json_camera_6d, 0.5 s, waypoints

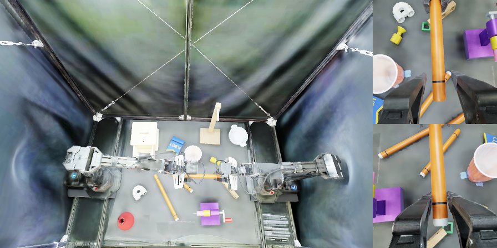R 146 263 1007, -73 30 61, 1 -89 45, 17. L 23 256 997, 61 37 70, -1 89 -46, 35. Camera 1225, 3 -45 -89
{"right": {"position": [0.146, 0.263, 1.007], "rotation": [-0.681, -0.335, -0.651, 0.013, -0.895, 0.446], "gripper": 0.017}, "left": {"position": [0.023, 0.256, 0.997], "rotation": [0.794, -0.268, -0.546, -0.013, 0.890, -0.456], "gripper": 0.035}}

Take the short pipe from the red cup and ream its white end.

{"right": {"position": [0.146, 0.263, 1.007], "rotation": [-0.680, -0.335, -0.652, 0.013, -0.895, 0.446], "gripper": 0.000}, "left": {"position": [0.031, 0.260, 1.003], "rotation": [0.793, -0.259, -0.551, -0.023, 0.891, -0.453], "gripper": 0.036}}
